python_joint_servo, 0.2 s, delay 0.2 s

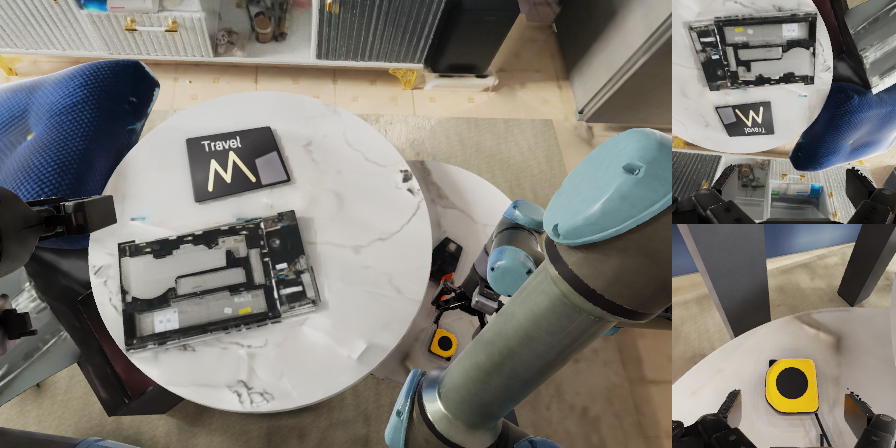R joints 50 -61 138 -133 -94 -4, 246 -279 63, -47 32 -82, 57 82 0, 83. L joints 72 -127 111 -103 -81 -14, 373 288 610, 50 0 -87, 1 100 1, 88. Camera 146 67 1070, 35 -13 -93, -17 -98 7
right.servo_j([0.871, -1.067, 2.410, -2.319, -1.637, -0.065])
right.gripper.move(0.083)
left.servo_j([1.251, -2.224, 1.942, -1.799, -1.420, -0.244])
left.gripper.move(0.088)

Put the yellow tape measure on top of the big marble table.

right.servo_j([0.870, -0.971, 2.452, -2.457, -1.638, -0.067])
